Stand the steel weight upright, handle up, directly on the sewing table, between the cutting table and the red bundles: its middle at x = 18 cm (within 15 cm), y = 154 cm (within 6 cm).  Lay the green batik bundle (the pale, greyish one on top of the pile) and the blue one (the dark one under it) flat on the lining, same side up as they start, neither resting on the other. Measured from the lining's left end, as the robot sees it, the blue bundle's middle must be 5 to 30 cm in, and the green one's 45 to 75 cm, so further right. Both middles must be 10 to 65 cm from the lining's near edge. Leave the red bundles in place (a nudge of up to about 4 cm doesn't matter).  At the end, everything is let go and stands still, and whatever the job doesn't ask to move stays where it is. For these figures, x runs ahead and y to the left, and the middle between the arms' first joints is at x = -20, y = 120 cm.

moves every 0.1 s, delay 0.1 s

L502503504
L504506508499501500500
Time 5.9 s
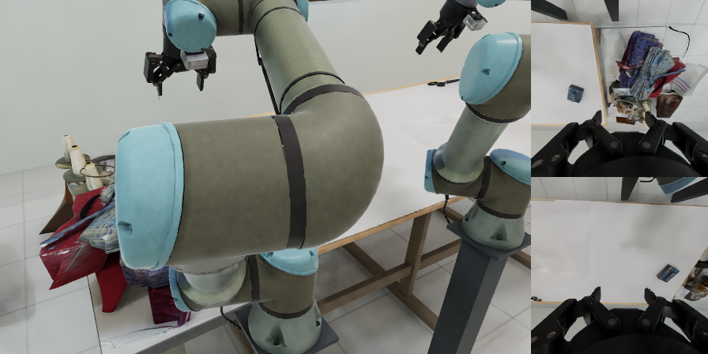C530 R620572559476588541414500449088 L452572465476587543413500450087

L510513518497502499500
L513518525496504499500
L520527537495505499495
L523532543494506499495
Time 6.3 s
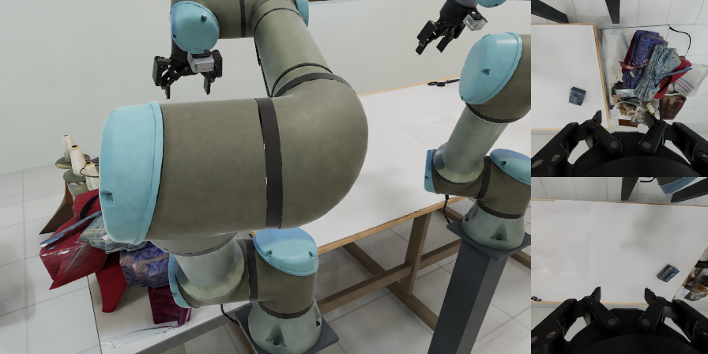C530 R620572559476588541414500449088 L456578473479589540411499454087

L527537550493506498492
L527538552492506498500
L529540554492507498493
L529539554492507498500
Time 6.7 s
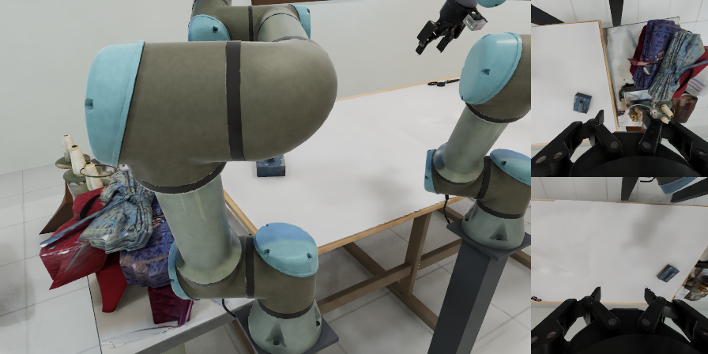C530 R620572559476588541414500449088 L465593493484593532408497461080

L529539554493507497493
L529538554493507498500
L529538554492507498493
L530538554492508498500
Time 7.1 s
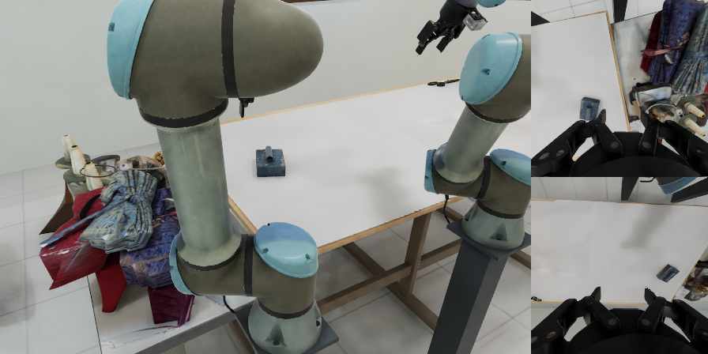C530 R620572559476588541414500449088 L475607512489596524405497470072

L529539555492507498493
L530539554493507498500
L529539554492507498494
L529539554492508497500
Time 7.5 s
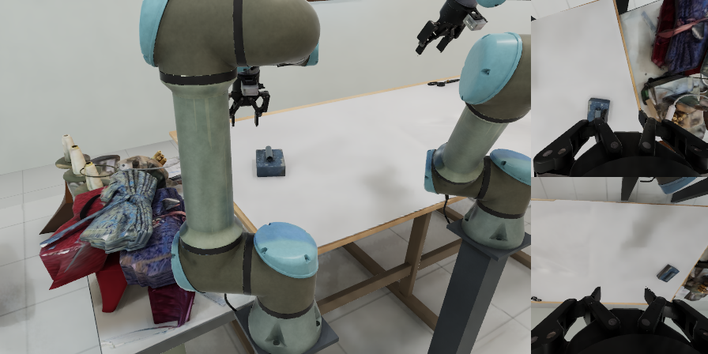C530 R620572559476588541414500449088 L485621533494599515402497479065

L529541553492507498493
L529542552493507498500
L527542548493506498494
L524542545493506498500
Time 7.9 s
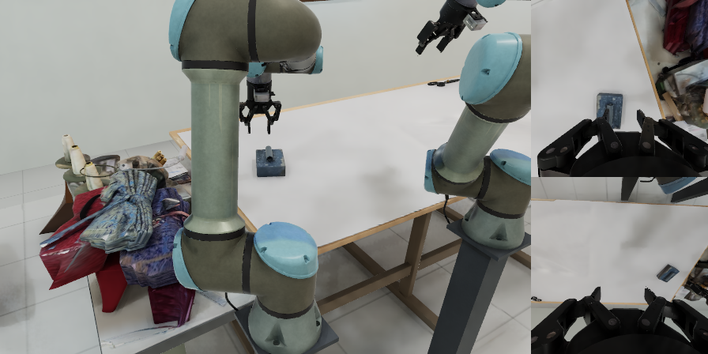C530 R620572559476588541414500449088 L495636552498600506401499488059

L519538535495505499500
L515534527496504499500
L509525515498502499500
L506519509
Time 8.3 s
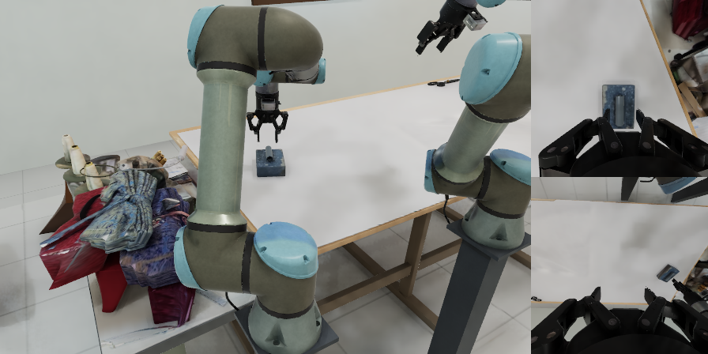C530 R620572559476588541414500449088 L500649563500600500400500493057

L502509503
L501505501
hold
hold
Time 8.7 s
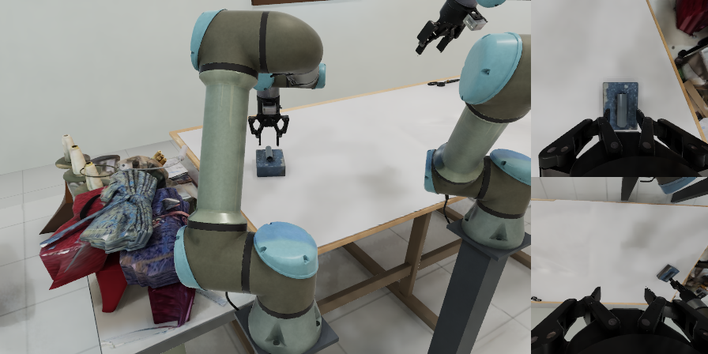C530 R620572559476588541414500449088 L500651564500600500400500493057

L501504500
L501508500
L501515500
L501519500
L500522500
L500522500
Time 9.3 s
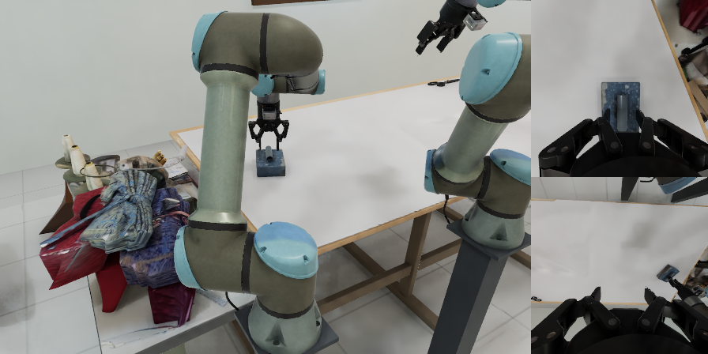C530 R620572559476588541414500449088 L500658564500600500400500493057

L500518501
L500514500500499500500
L500507500
L500503500
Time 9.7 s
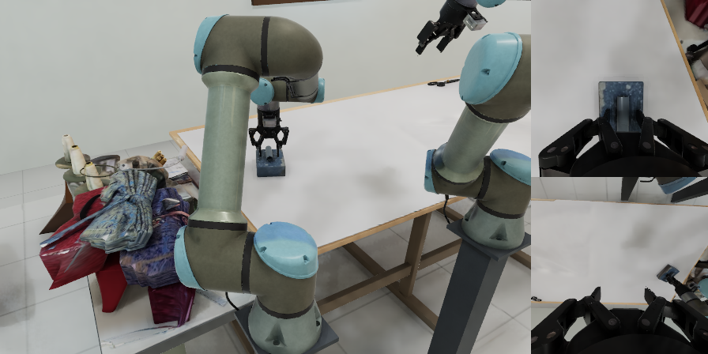C530 R620572559476588541414500449088 L500663564500600500400500492057

hold
hold
L500500500500500500460
L500500500500500500460
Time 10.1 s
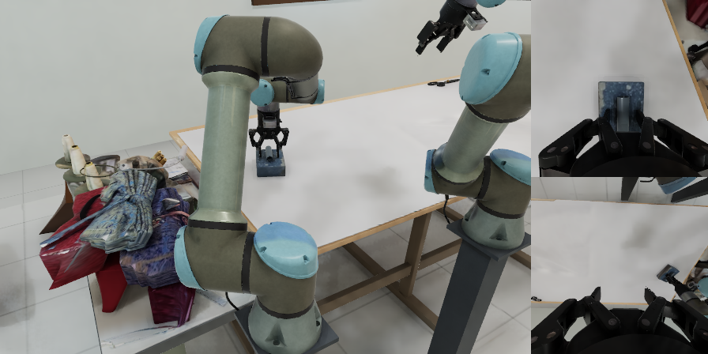C530 R620572559476588541414500449088 L500663564500600500400500492056

L500499500500500500460
L500499500500500500461
L500499500500500501477
L500499500500500500477
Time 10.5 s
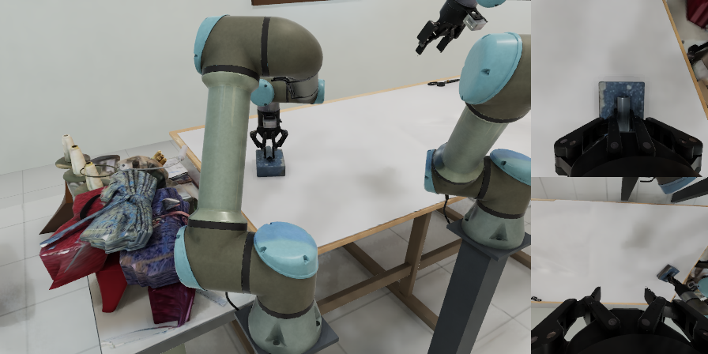C530 R620572559476588541414500449088 L501663564500600500400500492024

L500499500500500500476
hold
hold
hold
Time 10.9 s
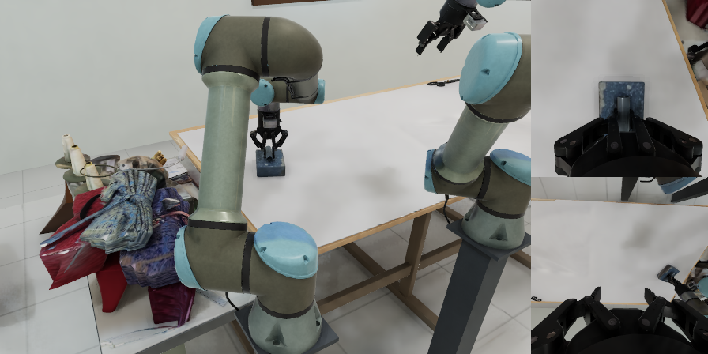C530 R620572559476588541414500449088 L501663564500600500400500492024

L500495500
L500492500
L500483499
L500475500
L499470494501499500490
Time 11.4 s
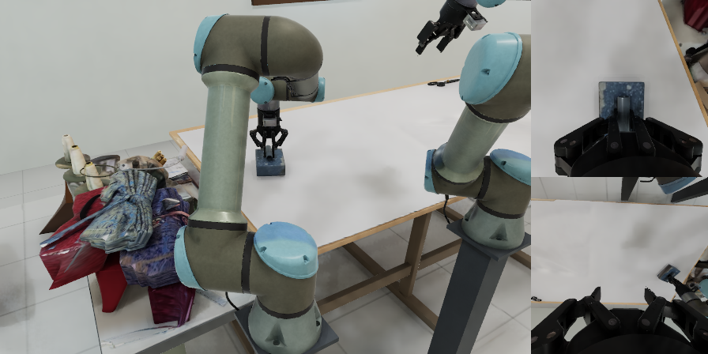C530 R620572559476588541414500449088 L500660563500600499400500492024

L499472489
L497475478501497500490
L497479470501497500490
L496484458501496500490
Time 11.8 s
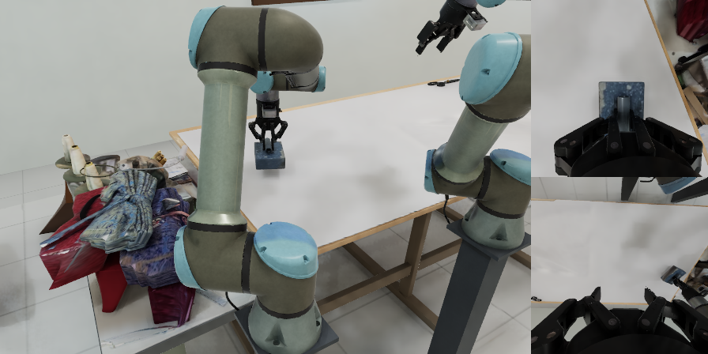C530 R620572559476588541414500449088 L500652557500600499401500490024

L495486454501496500490
L494492445501494500490
L494494443502494500490
L494497439501494500490
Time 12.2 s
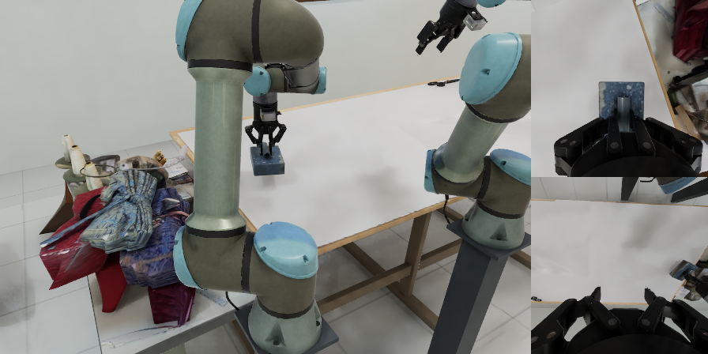C530 R620572559476588541414500449088 L498649535500600499402499483024

L493496440501494500490
L493496440501494500490
L493497439502494500490
L493497440502494500490
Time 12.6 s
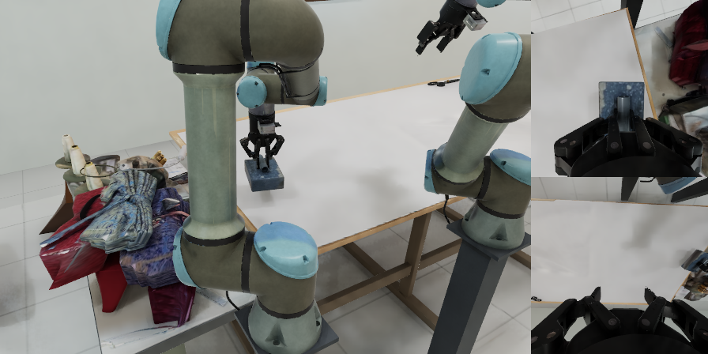C530 R620572559476588541414500449088 L496648515499600499403499476024

L493498439501494500490
L493497440501494499490
L493498439501494499490
L491498442501494500490
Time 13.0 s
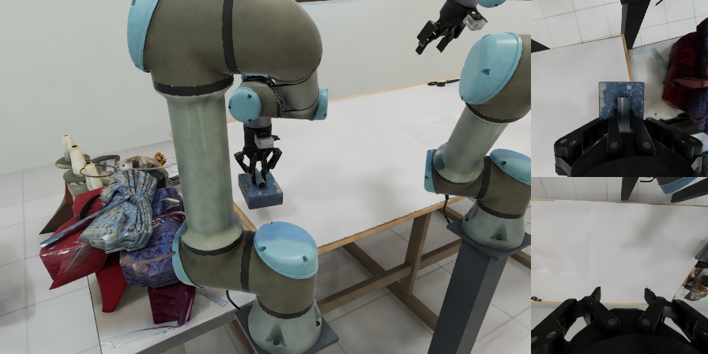C530 R620572559476588541414500449088 L494648492500600500405500469024

L490499445501495500490
L489498454501495500490
L489499460500496500490
L486500467500496500490
